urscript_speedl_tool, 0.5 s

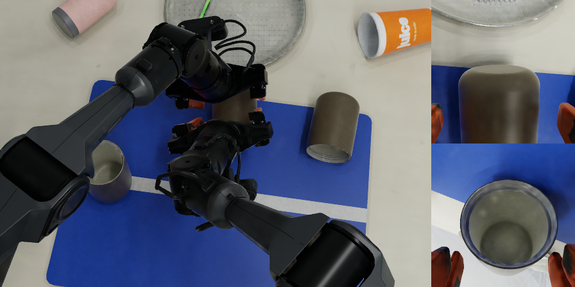R 23 922 410, 25 67 70, -93 36 -1, 99. L 24 925 459, 34 93 15, 94 -34 -2, 99. Camera 993, 0 93 37, 100 0 0

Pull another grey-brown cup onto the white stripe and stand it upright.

speedl(in_tool([0.012, 0.001, 0.032, 0.00, 0.00, 0.00]), a=5) # right
rq_move(1) # right
speedl(in_tool([-0.002, 0.000, 0.030, 0.00, 0.00, 0.00]), a=5) # left
rq_move(1) # left
